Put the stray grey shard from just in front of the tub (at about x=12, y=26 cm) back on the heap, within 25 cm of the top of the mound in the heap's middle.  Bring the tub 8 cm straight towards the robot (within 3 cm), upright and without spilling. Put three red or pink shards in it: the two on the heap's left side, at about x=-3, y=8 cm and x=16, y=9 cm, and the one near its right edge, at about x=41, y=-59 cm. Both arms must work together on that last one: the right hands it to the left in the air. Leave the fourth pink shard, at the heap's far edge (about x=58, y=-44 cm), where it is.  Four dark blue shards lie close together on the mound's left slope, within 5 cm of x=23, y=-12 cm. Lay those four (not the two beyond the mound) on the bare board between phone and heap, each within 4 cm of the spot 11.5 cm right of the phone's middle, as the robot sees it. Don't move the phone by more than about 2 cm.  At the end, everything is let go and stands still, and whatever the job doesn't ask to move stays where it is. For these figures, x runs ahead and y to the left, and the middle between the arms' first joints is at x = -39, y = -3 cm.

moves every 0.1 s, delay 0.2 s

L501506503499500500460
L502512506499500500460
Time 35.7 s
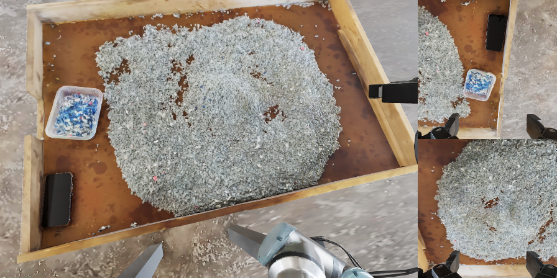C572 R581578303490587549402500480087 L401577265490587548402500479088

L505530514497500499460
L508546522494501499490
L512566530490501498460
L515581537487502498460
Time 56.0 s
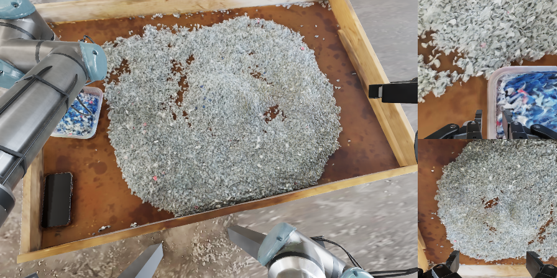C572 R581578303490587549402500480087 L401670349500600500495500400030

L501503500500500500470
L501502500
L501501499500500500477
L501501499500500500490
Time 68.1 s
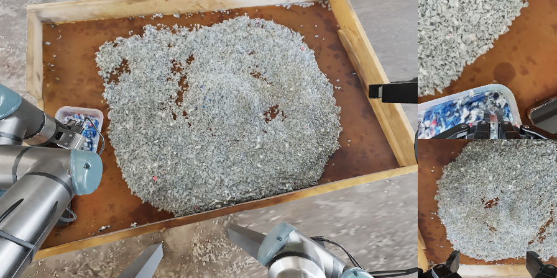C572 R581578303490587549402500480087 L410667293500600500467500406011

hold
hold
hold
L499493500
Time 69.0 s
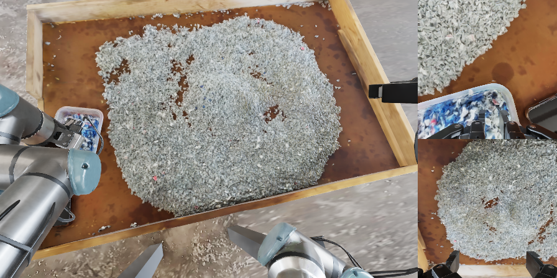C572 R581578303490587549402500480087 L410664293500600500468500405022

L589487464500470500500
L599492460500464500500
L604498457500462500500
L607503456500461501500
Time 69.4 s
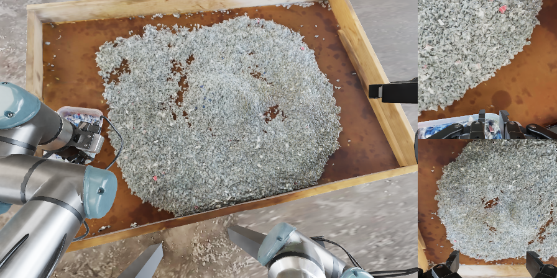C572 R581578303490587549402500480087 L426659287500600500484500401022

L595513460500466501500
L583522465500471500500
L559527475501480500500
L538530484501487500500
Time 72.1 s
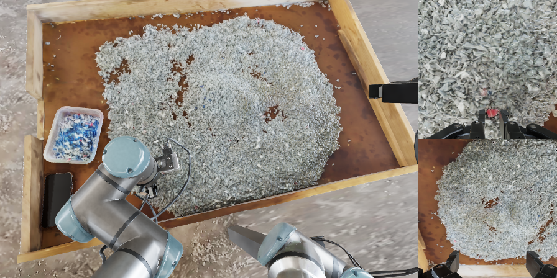C572 R581578303490587549402500480087 L465676273500600500524500403022

hold
hold
hold
hold
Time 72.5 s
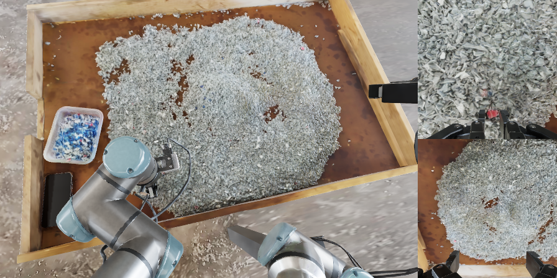C572 R581578303490587549402500480087 L465676274500600500524500403022

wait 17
L499501499500501500478
L499500499500501500478
L499500499500501500478
hold
L499498498500500501485
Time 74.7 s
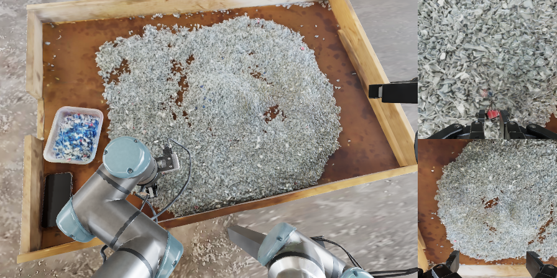C572 R581578303490587549402500480087 L465676274500600500524500403023

L499496499500500500486
L499497499500500500486
L499497499500500500486
L500497500
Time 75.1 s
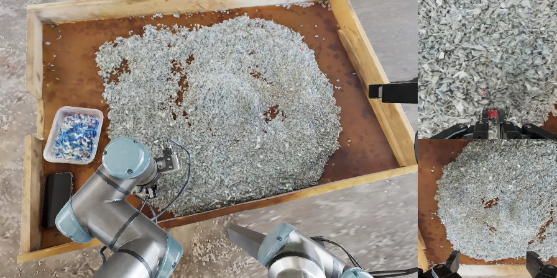C572 R581578303490587549402500480087 L465676273500600500523500403014

L500498500
hold
hold
hold
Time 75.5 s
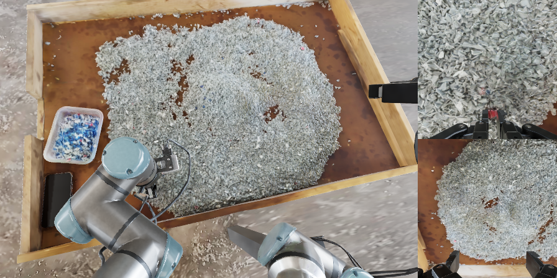C572 R581578303490587549402500480087 L465676273500600500523500403014

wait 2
R502504505500501500460 L500492500
R503508511499502500460 L500485500
R509520527498507501460 L493469503500503500490
R513531541496510502490 L485454505500506500490
R519544558494517504460 L462451512500511500490
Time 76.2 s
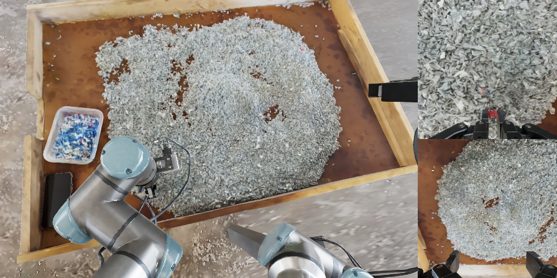C572 R581578304490587549402500480083 L465674273500600500523500403014

R522554571492522505460 L441452519500516500490
R525561579491528506474 L420464525500521500490
R526565584490532507475 L406476530500526500490
R527567587489536507479 L397486532500528500490
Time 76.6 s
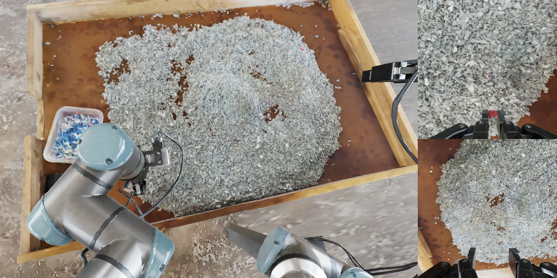C572 R586588317494589546400497493046 L457663276500600500515500401014

R527567589488539507490 L392493534500530500490
R527568589487541508500 L390499534500529500490
R527568589486542508500 L390503534500528500490
R527568589486543508500 L400508530500524500490
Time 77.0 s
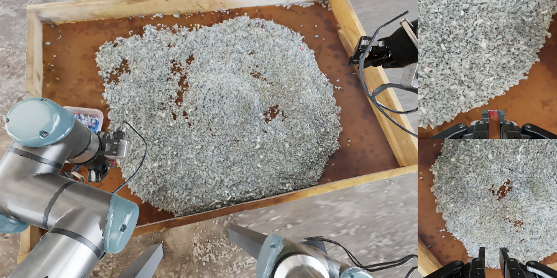C572 R592603337500593538403491522022 L434658283500600500493500400014

R528568589486543508500 L411513527500519500490
R528569589486543508500 L435518519500513500490
R527569589486542508500 L456522513500508500490
R527569589486541508500 L474521507500505500490
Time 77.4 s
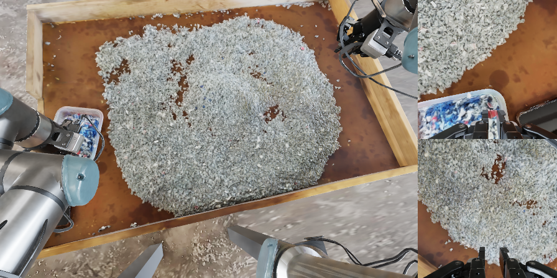C572 R598619359505597525418490556022 L410659291500600500472500404014

R527569589487539508500 L486518504
R527569588488537508500 L493513502500501500514
R527569588489534507500 L497509500500500500509
R527571586490530506500 L499506499499500500509
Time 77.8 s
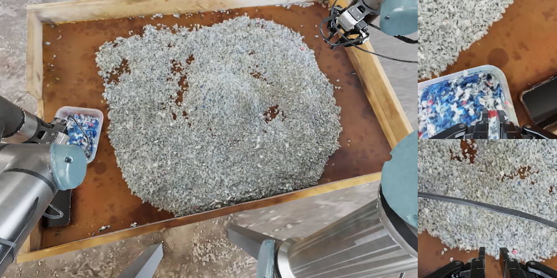C572 R605635381505599512442493581022 L402664293500600500467500406014

R526573584491525505500 L499505499499500500509
R522571571494518504500 L500504499499500500509
R518569558496511502500 L500503499
R513558539498506501500 L500502499
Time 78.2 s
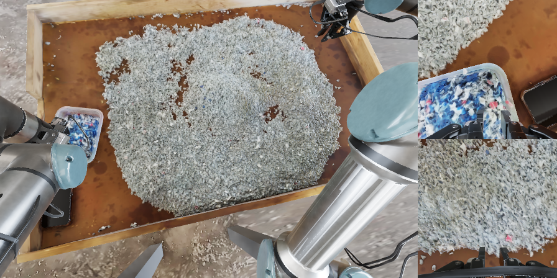C572 R611652402501600503465498594022 L401665293500600500467500406025

R508548524499503501500
R505535513
R503525507
R502516503
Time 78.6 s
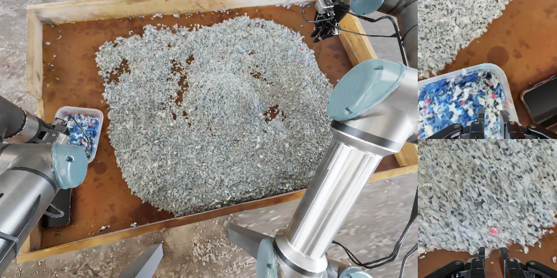C572 R614666413500600500472500596022 L401665293500600500467500406023

R501509502
R501505501
R501503500
R501503500
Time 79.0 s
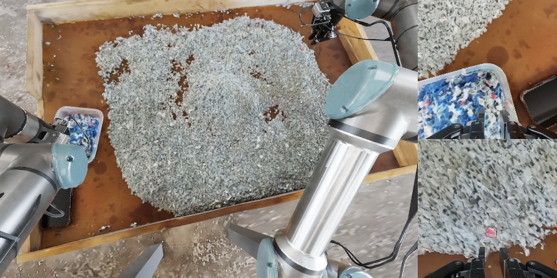C572 R615670414500600500472500596022 L401666293500600500467500406023

R501502500
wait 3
R498505499499500501500
R495509498497499502500
R493513498496498504500
R491516497495498505500
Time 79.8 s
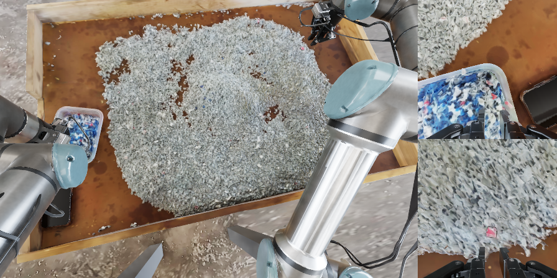C572 R615671414500600500472500596022 L401666293500600500467500406023

R490517498496497505500
R491516498496498504500
R493514498497498503500
R495512499498499503500
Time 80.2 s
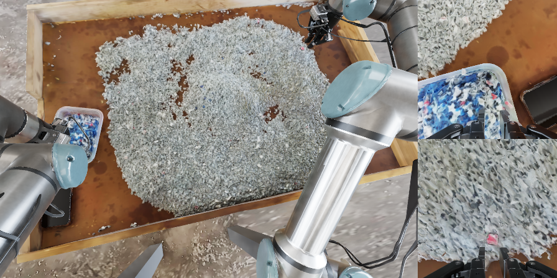C572 R613675414496600496471502596022 L401666293500600500467500406023

R496509499
R497506500
R498504500
R499503500
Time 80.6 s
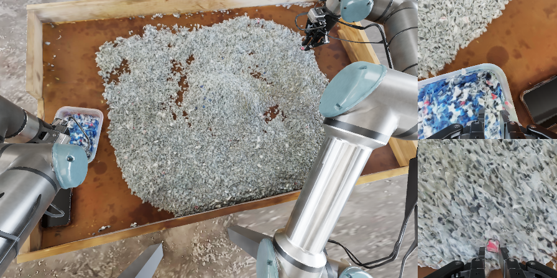C572 R612678413494600494470504595022 L401666293500600500467500406023

R500502500
hold
hold
R500502500
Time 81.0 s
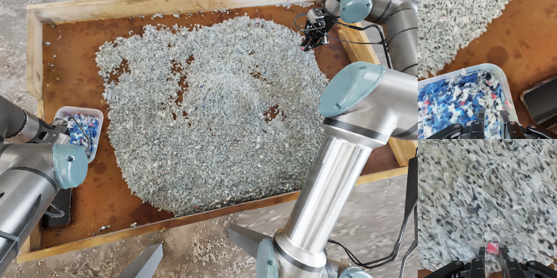C572 R611679413493600494470503595022 L401666293500600500467500406023

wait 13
R499502499
R499502499
R499502499
R499502499
R499502499
R499502499
R499502499
R499502499
R499502499
R499502499
R499502499
R499502499
R499502499
R499502499
R499502499
R499502499499500500478
R499502499499500500478
R499502499499500500478
R499502499
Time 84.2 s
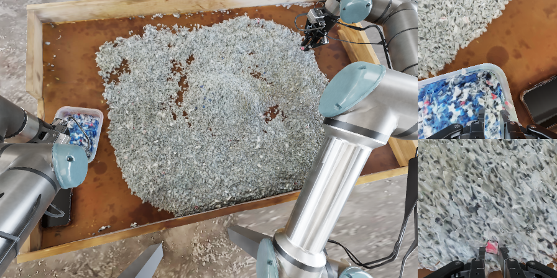C572 R611679414493600494470503595022 L401666293500600500467500406023

R499502499499500500486
R499502499500500500486
R499502499500500500486
R499502499
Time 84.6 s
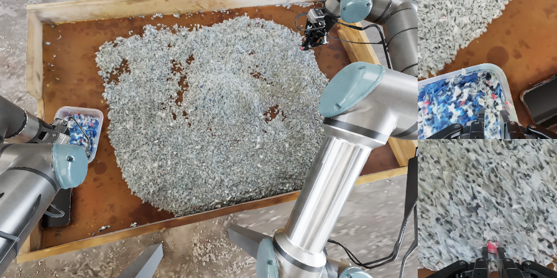C572 R611679414493600494470504595014 L401666293500600500467500406023

R499502499
R499502498
R499502498
R499502498
R499502498
R499502499
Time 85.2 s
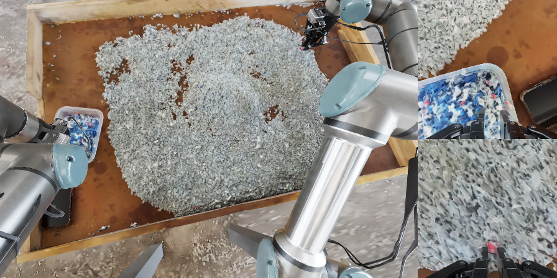C572 R611679414493600495470503595014 L401666293500600500467500406023

R499502499
R499495498
R499487498
R494468496
R489449494499500502490
R471437485499501505490
R452433475499501507490
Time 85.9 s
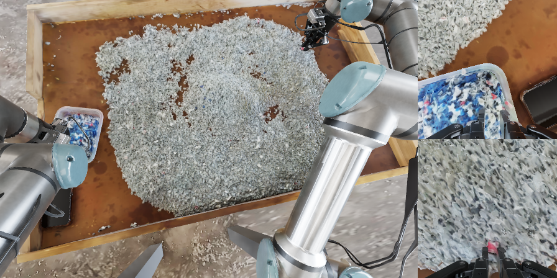C572 R611677413493600493470504595014 L401666293500600500467500406023

R432444463499502511490 L500493500
R417457453498502513490 L500486500
R407468447498503516490 L504468503501501499500
R402475444497503517490 L509452507502502499500
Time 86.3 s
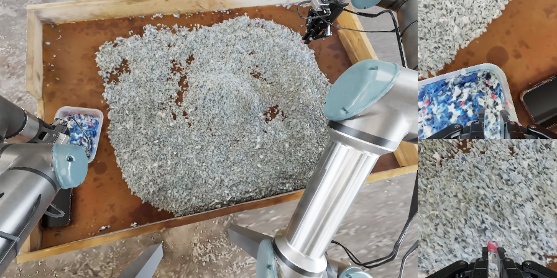C572 R604665409489599492470504595014 L401666293500600500467500406023

R399479442497504519490 L530446518505509494500
R398480441497504520490 L550444529509516490500
R397481441497504521490 L570451541513525484500
R397481441497504521490 L584458549517531480500
